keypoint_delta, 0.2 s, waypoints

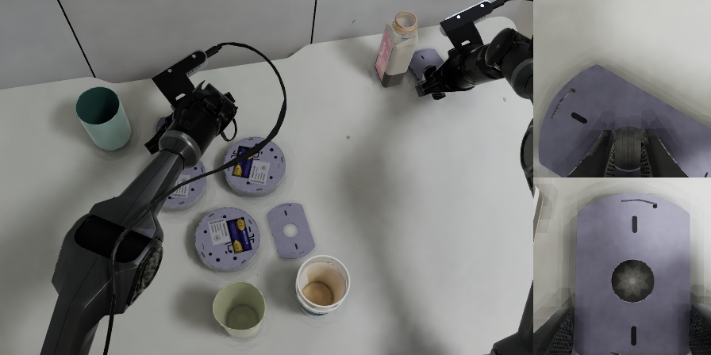R 312 923 589, -20 90 39, 89 0 45, 61. L -145 925 489, -29 90 34, 80 3 60, 13. Camera 941, 0 92 39, 100 0 0

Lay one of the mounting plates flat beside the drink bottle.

R502508499508497506489500494 L501475500501499502494499496
